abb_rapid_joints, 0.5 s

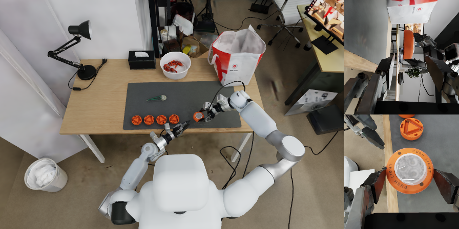R joints 25 34 -63 81 47 -19 -62, 547 -162 109, 9 64 -76, 99 -14 0, 67. L joints 55 -67 1 -105 -115 20 -8, 502 -92 108, 57 -82 0, 0 0 100, 48. Camera -110 22 1262, 51 -1 -86, -4 -100 -1
T_ROB_R: MoveAbsJ [24.9,33.5,-62.6,80.7,47.4,-18.6,-62.3], vmax, fine, tool0;
T_ROB_R: g_MoveTo 67.3;
T_ROB_L: MoveAbsJ [54.6,-67.2,0.9,-104.8,-115.3,20.0,-7.9], vmax, fine, tool0;
T_ROB_L: g_MoveTo 47.6;

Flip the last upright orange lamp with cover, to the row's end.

T_ROB_R: g_MoveTo 56.6;
T_ROB_L: MoveAbsJ [48.3,-74.3,4.5,-98.4,-112.9,18.1,-9.9], vmax, fine, tool0;
T_ROB_L: g_MoveTo 47.9;
